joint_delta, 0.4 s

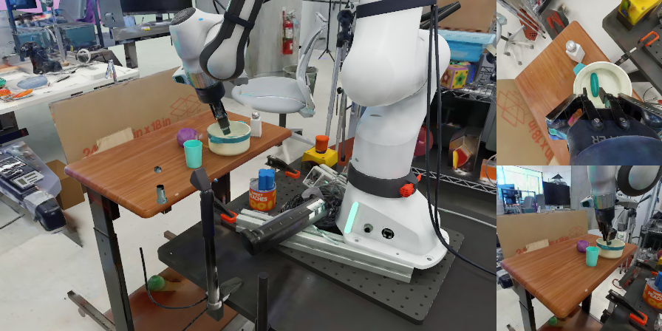R joints -4 15 2 -136 -42 144 -22, 496 -73 60, 0 -39 -92, -82 52 -22, 34. Camera -257 693 509, 58 -67 -47, -75 -66 0

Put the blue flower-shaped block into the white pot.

R503379533408647433545533
